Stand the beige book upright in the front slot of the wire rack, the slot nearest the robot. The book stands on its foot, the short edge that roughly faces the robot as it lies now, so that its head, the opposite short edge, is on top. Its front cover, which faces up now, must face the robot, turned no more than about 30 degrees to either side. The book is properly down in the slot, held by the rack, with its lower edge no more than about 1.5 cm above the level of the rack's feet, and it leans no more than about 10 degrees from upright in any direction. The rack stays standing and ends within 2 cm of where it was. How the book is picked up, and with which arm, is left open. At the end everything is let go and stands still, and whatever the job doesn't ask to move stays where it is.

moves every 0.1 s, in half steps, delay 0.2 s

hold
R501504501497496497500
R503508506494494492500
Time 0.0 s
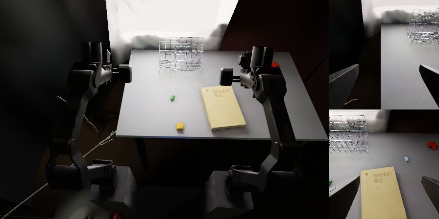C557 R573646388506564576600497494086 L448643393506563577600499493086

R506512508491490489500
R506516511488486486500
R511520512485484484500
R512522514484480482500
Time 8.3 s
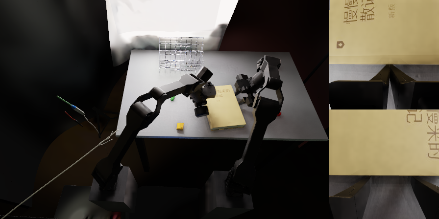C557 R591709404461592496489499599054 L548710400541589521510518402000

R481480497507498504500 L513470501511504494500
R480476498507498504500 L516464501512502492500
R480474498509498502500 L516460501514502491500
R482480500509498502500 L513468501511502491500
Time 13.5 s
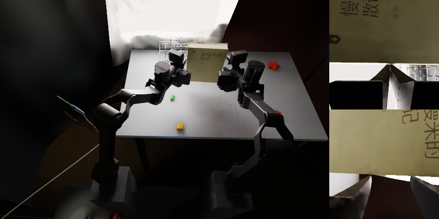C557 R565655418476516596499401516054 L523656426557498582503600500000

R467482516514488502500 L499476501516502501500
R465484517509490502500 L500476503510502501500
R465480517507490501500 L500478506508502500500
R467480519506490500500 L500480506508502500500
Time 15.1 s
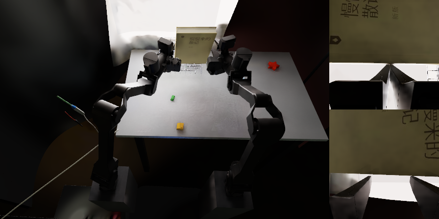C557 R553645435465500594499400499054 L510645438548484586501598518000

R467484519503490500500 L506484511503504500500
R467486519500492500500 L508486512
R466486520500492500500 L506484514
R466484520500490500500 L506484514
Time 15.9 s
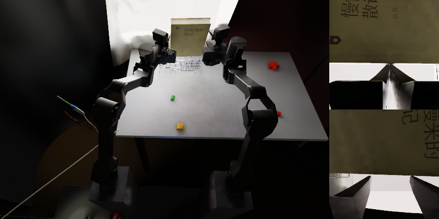C557 R547641445462499593499400499054 L504641447546484587500598518000

R471488509501492501500 L514488502503506500500
R474492508503492500500 L516490503501506501500
R474494511501494499500 L517492508501508501500
R474492514501494499500 L519492509501508501500
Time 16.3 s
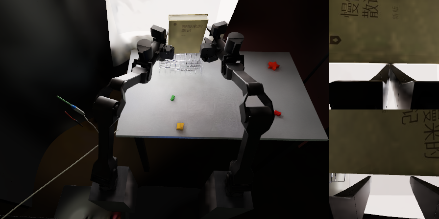C557 R545640449461500592499400499054 L502640451545484588500598518000

R474492511501494501500 L517492508503508500500
R474494511501492501500 L520492505501506499500
R474492508500492500500 L519492503500506500500
R474492508501494499500 L520490502501506501500
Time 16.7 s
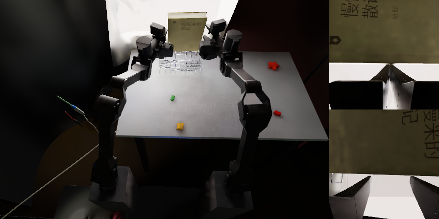C557 R544640452461500592499400499054 L502640454546484587500598518000

R473494506500494500500 L520492502503508500500
R473494506501494501500 L521492500503508500500
R475492504501494501500 L521492498501508499500
R473494503503492500500 L521492498500506500500
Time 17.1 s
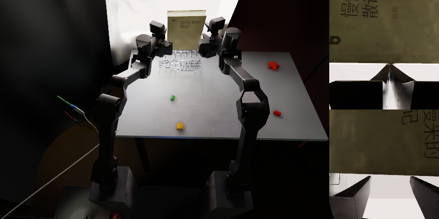C557 R544639455461500592499400500054 L501639457546484588500598518000

R475494501501492499500 L521492498503506500500
R475494501500492500500 L521492498503508500500
R472494501500492500500 L520492499503508500500
R475494504501494501500 L520492499501506501500
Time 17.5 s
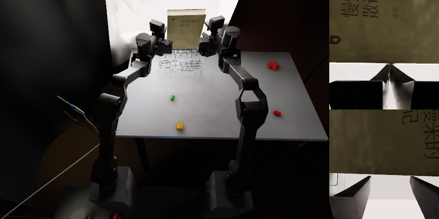C557 R544639457461500592499400499054 L501639459546484588500598518000

R473492503503494500500 L521492498501506501500
R473494503500494500500 L521494498501508501500
R475494501500492500500 L521492498503508500500
R475494501501492501500 L522492496501508499500
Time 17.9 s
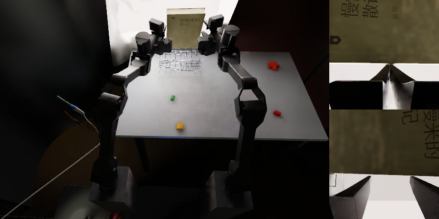C557 R543639459461500592499400499054 L500639461546484588500598517000

R474494498503494500500 L522492493501506499500
R474494496503494500500 L522494490501506501500
R476494494500494500500 L524492489501506501500
R477496495500492500500 L522492490503508500500
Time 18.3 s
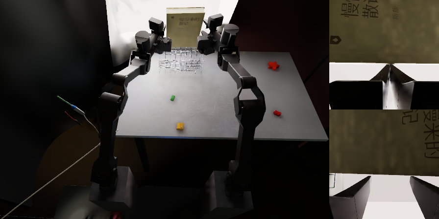C557 R543639460461500592499400499054 L500639462546484587500598517000

R476494494503492500500 L524492489503508500500
R476492494503494500500 L522492490503506500500
R476496494500494500500 L524494489501506501500
R476494494500492500500 L524494489500508500500
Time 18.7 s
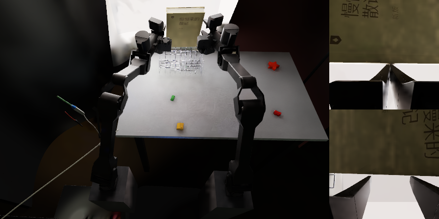C557 R543639460461499592499400499054 L500639462546484587500598518000

R474494493501492501500 L522492488501508499500
R477492493503494500500 L525492487503508500500
R474494493501494499500 L524494489503506500500
R477494493501494499500 L524492489503506500500
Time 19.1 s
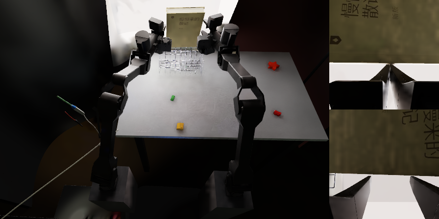C557 R543639460461500592499400500054 L500639462546484587500598517000

R476494494501492501500 L524494489500508500500
R474494493501492501500 L522494488501508501500
R477494493501494501500 L524494489501506501500
R474494493501494499500 L522492488503506500500
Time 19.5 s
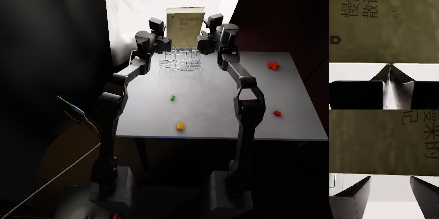C557 R543639460461500592499400500054 L500639462546484587500598517000

R476494494501494499500 L525492487503508500500
R474494493501492499500 L524492489501508499500
R477494493501492501500 L521492489501506499500
R474494493501492501500 L524494489501506501500
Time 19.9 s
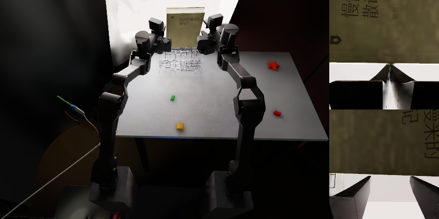C557 R543639460461500592499400500054 L500639462546484587500598517000

R474496493500494500500 L522492488501506501500
R477492493501494499500 L524492489503508500500
R476494494503492500500 L524494489503508500500
R476494494501492501500 L522492488503508500500
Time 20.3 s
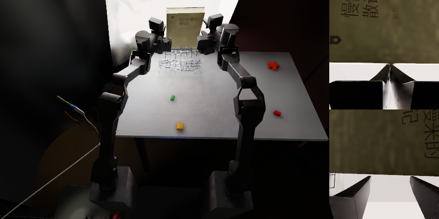C557 R543639460461500592499400500054 L500639462546485588500599517000

R474494493501494501500 L524492489501506501500
R475492491500494500500 L524494489500506500500
R477494493501494499500 L524492489503508500500
R474492493503492500500 L522490488503508500500
